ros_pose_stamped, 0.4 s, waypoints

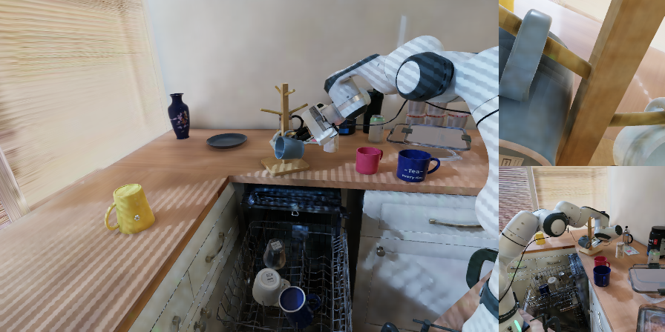R 793 -94 87, 47 72 -51, 88 -35 31, 6. Camera -60 605 478, 79 -46 -40, -53 -85 -7
pose: {position: {x: 0.7935, y: -0.0939, z: 0.0869}, orientation: {x: -0.672, y: -0.551, z: -0.471, w: 0.152}}
gripper: {position: 0.0062}

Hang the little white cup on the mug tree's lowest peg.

pose: {position: {x: 0.7936, y: -0.0939, z: 0.0870}, orientation: {x: -0.672, y: -0.551, z: -0.472, w: 0.152}}
gripper: {position: 0.0300}
